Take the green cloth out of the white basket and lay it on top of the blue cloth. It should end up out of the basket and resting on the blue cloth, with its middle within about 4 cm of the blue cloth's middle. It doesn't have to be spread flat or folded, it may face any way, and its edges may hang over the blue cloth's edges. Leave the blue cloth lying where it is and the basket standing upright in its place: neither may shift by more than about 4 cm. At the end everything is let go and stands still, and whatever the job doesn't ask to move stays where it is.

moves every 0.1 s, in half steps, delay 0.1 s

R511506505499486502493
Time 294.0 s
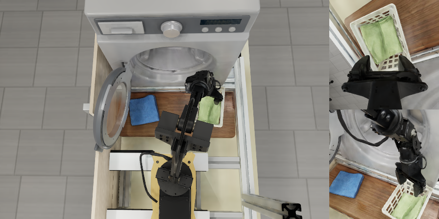C575 R529717312521597493414522547050

R521514501496474505493
R517512497498484504500
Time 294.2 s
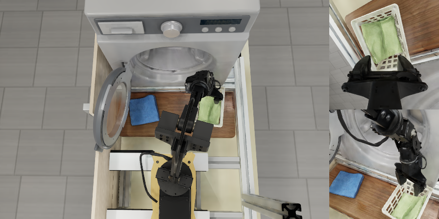C575 R530718312521598494409522534044

R520510496498490504492
R521510499498484504493
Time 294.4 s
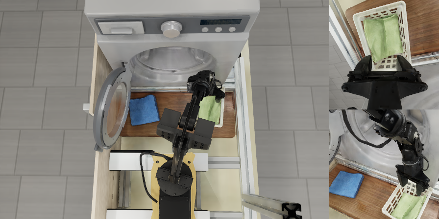C575 R531719313521598495407521529040

R521510499498488504500
R517508497498490504492
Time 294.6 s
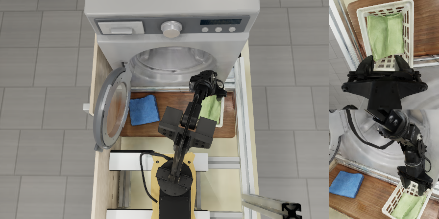C575 R532720313520598496405520522037

R517508497498490504492
R518510495498490504500
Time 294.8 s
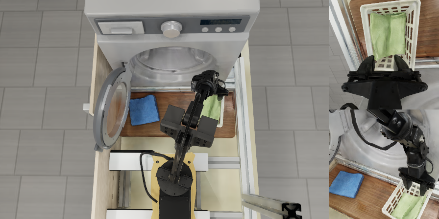C575 R533721314519598497403520516030

R517510497498490504500
R515506496
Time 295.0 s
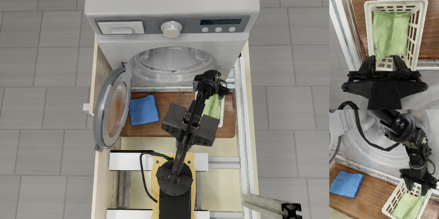C575 R535721314519598497402519510030

R512502494
R507502495
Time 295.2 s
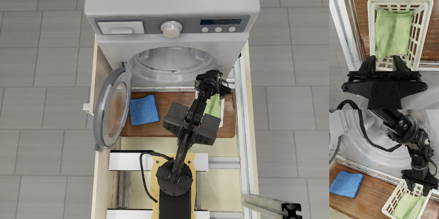C575 R535722315519598497402519510030

R506502492
R504502491
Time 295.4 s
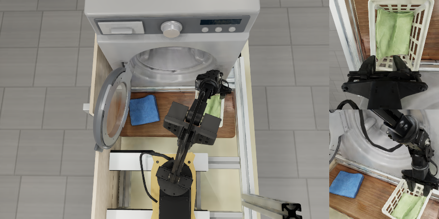C575 R535722315519598497402519510030

R505500494
R504502491
R504502491
R504500491
R504500491
R504502491
R504502491
R504500491
R504500491
R506502496
R509502504499502502500
R508502502
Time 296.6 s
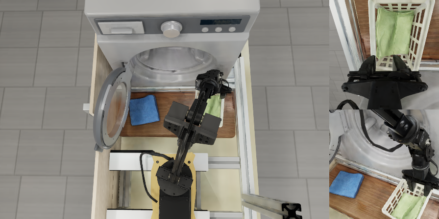C575 R536722316519598498402519509030

R505502494
R504502491
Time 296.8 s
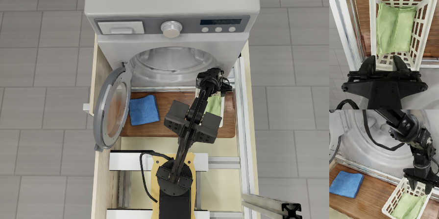C575 R536722317519598499402519509030

R504500491
R504502491
R504500491
R504502491
R504500491
R504500491
R504500491
R504502491
R504500491
R504502491
R504500491
R505512489
R504522491
